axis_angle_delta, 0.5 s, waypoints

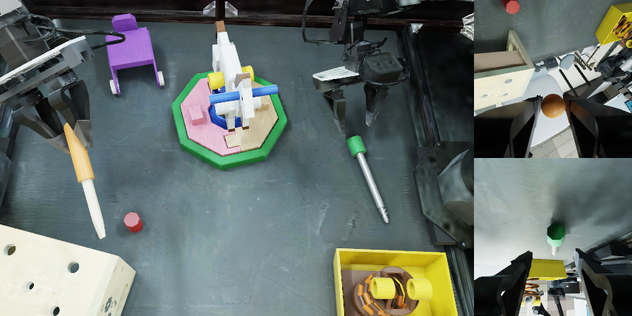R 128 -263 55, -66 -19 -73, 27 -96 1, 50. L -27 172 241, -58 -48 -66, 18 -86 48, 19. Camera -261 -11 699, 44 -4 -90, 1 -100 5

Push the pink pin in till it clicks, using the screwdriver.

right position: 0.1 -0.2 -0.1; rotation: -0.47 0.16 -0.87 0.4; gripper: 5.0
left position: -3.5 0.4 2.2; rotation: -0.36 -0.64 -0.68 37.3; gripper: 0.0
